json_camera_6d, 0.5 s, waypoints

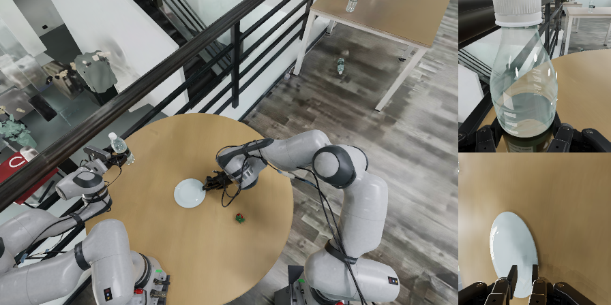R -111 175 1258, -72 43 55, 69 31 66, 23. L -536 -12 1294, 37 -50 79, 92 34 -21, 61. Camera 1194, -1 -53 -85
{"right": {"position": [-0.111, 0.175, 1.258], "rotation": [-0.111, -0.847, 0.521, 0.687, 0.313, 0.656], "gripper": 0.023}, "left": {"position": [-0.536, -0.012, 1.294], "rotation": [0.158, -0.798, -0.581, 0.916, 0.338, -0.215], "gripper": 0.061}}

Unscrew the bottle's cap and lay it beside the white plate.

{"right": {"position": [-0.097, 0.156, 1.225], "rotation": [-0.112, -0.841, 0.529, 0.817, 0.225, 0.532], "gripper": 0.022}, "left": {"position": [-0.536, -0.025, 1.272], "rotation": [0.162, -0.800, -0.578, 0.916, 0.340, -0.213], "gripper": 0.021}}
